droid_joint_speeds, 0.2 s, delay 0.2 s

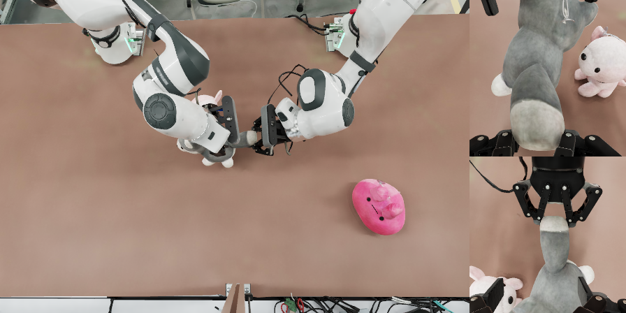R joints 25 36 15 -78 16 109 -64, 510 -30 245, -27 30 -91, 96 15 -24, 88. L joints -7 30 -31 -113 -53 148 96, 495 55 154, -10 -70 -71, -98 -4 18, 43. Camera 875 27 1041, -34 -3 -94, 0 100 -3

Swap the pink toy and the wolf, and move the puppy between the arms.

[-0.07, -0.35, 0.00, -0.38, 0.09, 0.01, -0.08, 0.03, 0.23, -0.12, 0.08, -0.12, 0.04, -0.33, 0.19, 0.96]
